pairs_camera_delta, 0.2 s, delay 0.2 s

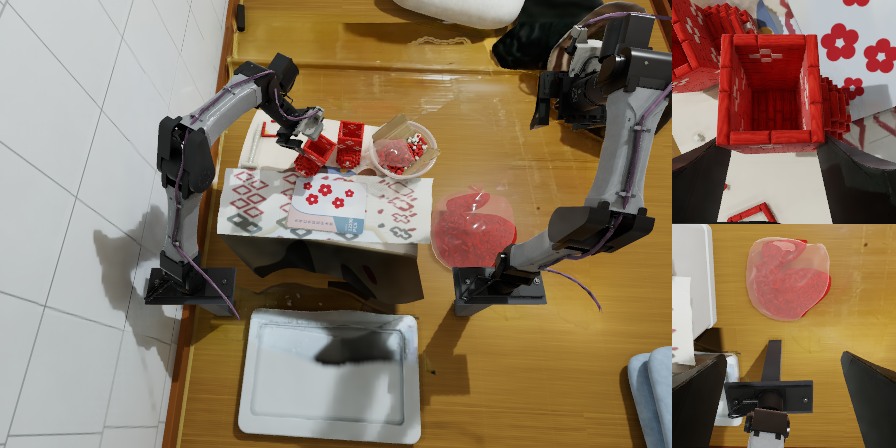R 465 -215 822, 1 -9 100, 100 1 -1, 87. L -74 -221 1040, 63 48 61, -51 85 -15, 63. Camera 991, -2 -38 -92

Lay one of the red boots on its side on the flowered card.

R: position x=+0 y=+0 z=+0 | L: position x=+28 y=+29 z=-23 rotation rx=+15.5 ry=-5.3 rz=+14.3 grip=-18
